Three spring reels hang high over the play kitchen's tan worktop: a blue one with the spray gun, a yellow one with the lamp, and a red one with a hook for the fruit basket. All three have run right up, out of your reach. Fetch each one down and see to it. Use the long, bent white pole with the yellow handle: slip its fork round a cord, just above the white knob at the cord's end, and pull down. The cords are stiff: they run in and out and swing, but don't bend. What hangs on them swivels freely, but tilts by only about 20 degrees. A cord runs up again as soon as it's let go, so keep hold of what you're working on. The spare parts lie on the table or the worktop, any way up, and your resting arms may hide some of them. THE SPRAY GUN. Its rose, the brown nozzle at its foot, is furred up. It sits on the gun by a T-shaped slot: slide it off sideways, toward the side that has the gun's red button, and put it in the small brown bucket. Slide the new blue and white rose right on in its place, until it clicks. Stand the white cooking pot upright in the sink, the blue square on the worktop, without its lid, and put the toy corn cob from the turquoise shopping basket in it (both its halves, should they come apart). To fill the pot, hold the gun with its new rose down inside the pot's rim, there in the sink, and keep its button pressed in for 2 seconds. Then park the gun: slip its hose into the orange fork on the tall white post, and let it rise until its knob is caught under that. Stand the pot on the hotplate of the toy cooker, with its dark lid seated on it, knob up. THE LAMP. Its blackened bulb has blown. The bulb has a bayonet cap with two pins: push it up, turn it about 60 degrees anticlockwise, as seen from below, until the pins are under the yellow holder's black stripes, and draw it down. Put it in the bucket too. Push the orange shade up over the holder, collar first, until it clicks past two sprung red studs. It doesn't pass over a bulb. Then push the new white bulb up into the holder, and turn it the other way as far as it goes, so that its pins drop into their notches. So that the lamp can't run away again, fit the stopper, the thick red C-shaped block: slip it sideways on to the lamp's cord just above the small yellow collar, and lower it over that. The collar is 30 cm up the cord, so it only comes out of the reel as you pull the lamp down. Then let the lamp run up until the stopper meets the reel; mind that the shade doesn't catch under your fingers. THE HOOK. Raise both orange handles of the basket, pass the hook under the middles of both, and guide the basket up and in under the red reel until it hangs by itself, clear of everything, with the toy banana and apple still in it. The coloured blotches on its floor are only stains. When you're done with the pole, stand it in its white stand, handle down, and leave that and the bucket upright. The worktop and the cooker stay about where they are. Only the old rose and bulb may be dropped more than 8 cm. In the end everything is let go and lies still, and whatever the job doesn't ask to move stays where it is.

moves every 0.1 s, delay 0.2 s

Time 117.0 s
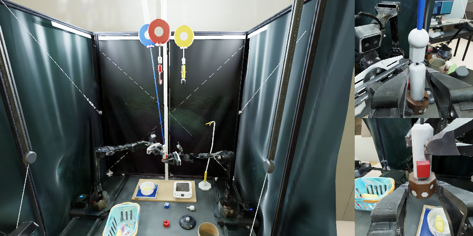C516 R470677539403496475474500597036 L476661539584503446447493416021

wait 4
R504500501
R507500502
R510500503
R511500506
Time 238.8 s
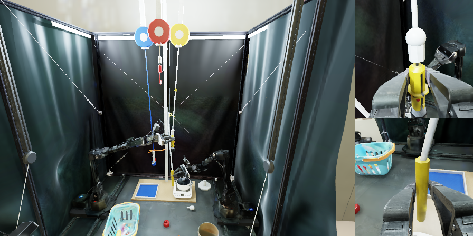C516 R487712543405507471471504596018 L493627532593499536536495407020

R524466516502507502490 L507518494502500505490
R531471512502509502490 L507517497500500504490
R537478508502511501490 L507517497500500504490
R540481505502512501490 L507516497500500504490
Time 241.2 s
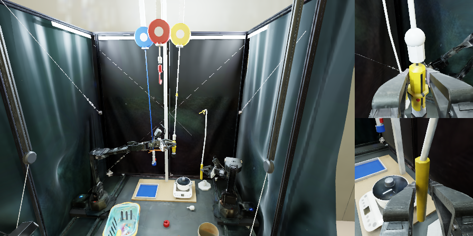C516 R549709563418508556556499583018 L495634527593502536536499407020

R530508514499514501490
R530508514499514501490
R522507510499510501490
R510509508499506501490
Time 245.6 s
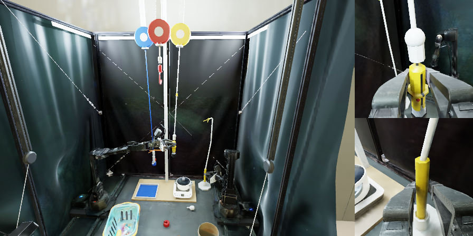C516 R559730577434508574575500567018 L495634527593502536536499407020

R501508499
R501507500
R501507500
R501508499
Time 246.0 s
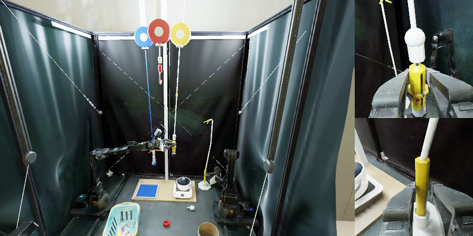C516 R559732577434508575575500566018 L495634527593502536536499407020

R501507499
R501504499
R501502499
hold
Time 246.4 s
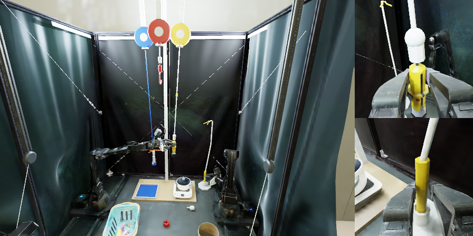C516 R559735577434508575575500566018 L495634527593502536536499407020

hold
hold
hold
R501500499500500500533
R500500499500500500533
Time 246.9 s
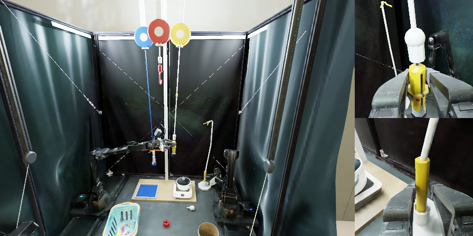C516 R559735577434508574575500566018 L495634527593502536536499407020

R501500500500500500526
R501500500500500500507
hold
hold
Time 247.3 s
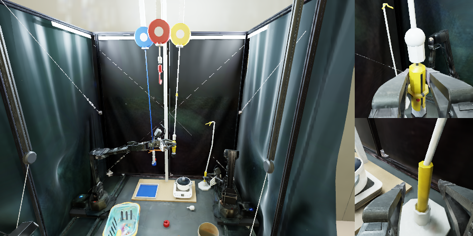C516 R559735577433507574574500567049 L495634527593502536536499407020

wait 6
R510499490 L496500515501496500490
R521498480 L492499530502492500490
R518497482 L493499527502492500490
R518496479 L491500536502490500490
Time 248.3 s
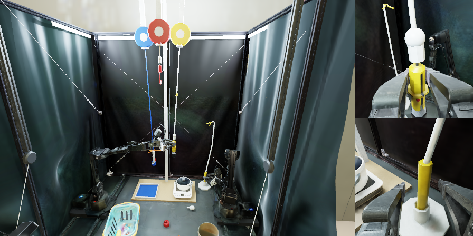C516 R561735575433508574574500567049 L495634528593501537537499407020

R518495473 L490499540502488500490
R516496479 L493500533501491501490
R511486480501498501500 L496501522501494501490
R504475476502494503500 L498501511
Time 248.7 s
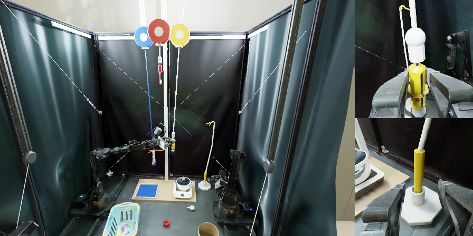C516 R569735568434508575575500566049 L493633538589500546546501411020

R508467473503494503500 L499502506
R505478481502496502500 L499501506
R497477482501496502500 L499501506
R490472480501494504500 L499501506
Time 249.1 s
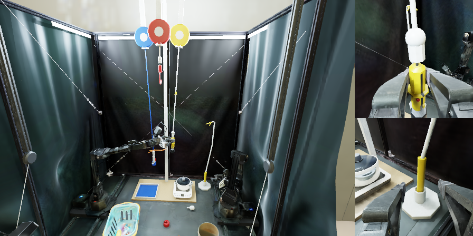C516 R573726561431504572573499569049 L493633541588500548548501412020

R489465478502494504500 L500501504
R492476485502496503500 L500501503
R489477486502496503500
R485473485501496504500
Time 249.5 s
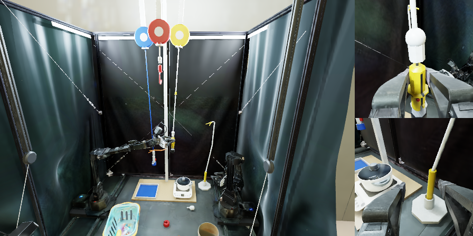C516 R570717555427501568568500573049 L493633542587500549549502413020

R482467482502495504500
R487477488501496503500
R486477490502496503500
R482473489502496504500
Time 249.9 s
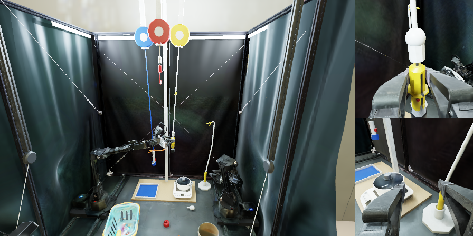C516 R565707550423497564564500577049 L493633542587500549549502413020

R477467486503495505500
R483477490502496504500
R483477492502496504500
R479473492502496504500
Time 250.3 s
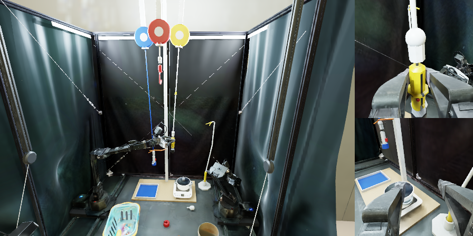C516 R559698546421494561561501579049 L493633542587500549549502413020

R475469490503495504500
R483476494503496503500
R483474495503496504500
R479470496502496504500
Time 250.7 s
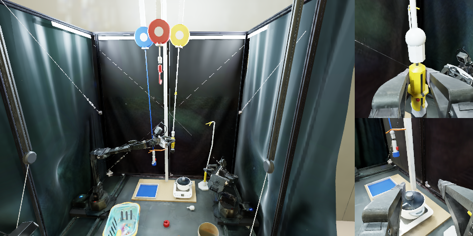C516 R551691542418490556556501583049 L493633542587500549549502413020

R476469494502495504500
R473468493503495505500
R472467494503496505500
R479473496502497505500
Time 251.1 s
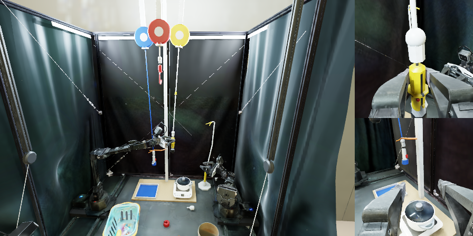C516 R543683540415486551552500586049 L493633542587500549549502413020

R477473497501496505500
R475471500502497505500
R476477498501496504500
R474478498500496504500
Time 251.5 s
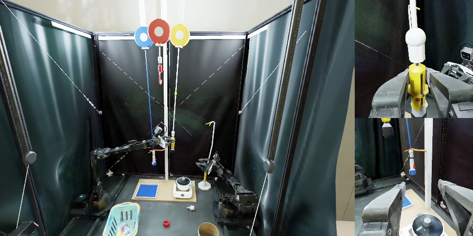C516 R534675538414481547548499588049 L493633542587500549549502413020

R471475501500497504500
R466474497500495505500
R463476497499494505500
R461477500499495505500
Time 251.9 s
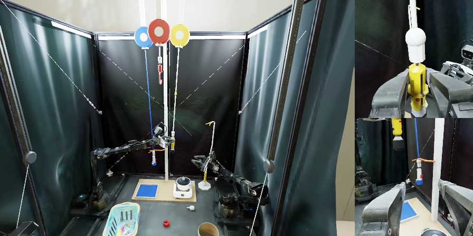C516 R525668536412476542544497590049 L493633542587500549549502413020

R461479500500495505500
R471484500499496504500
R475489501499496504500
R477491502500497504500
